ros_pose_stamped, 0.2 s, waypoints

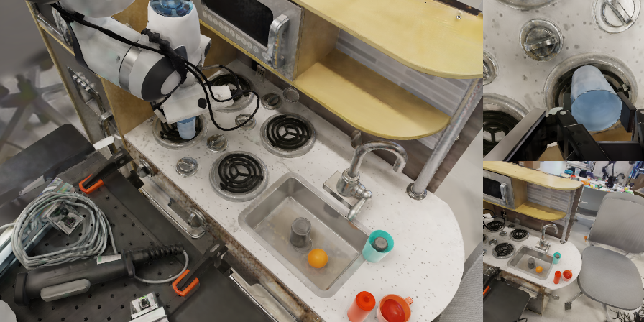R 543 206 75, 5 13 -99, -94 34 -1, 49. Camera 181 -373 856, 39 42 -82, 73 -68 0
pose: {position: {x: 0.5427, y: 0.2060, z: 0.0753}, orientation: {x: -0.574, y: 0.816, z: 0.037, w: 0.057}}
gripper: {position: 0.0487}

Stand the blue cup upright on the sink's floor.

pose: {position: {x: 0.5416, y: 0.2045, z: 0.0753}, orientation: {x: -0.572, y: 0.818, z: 0.038, w: 0.054}}
gripper: {position: 0.0081}
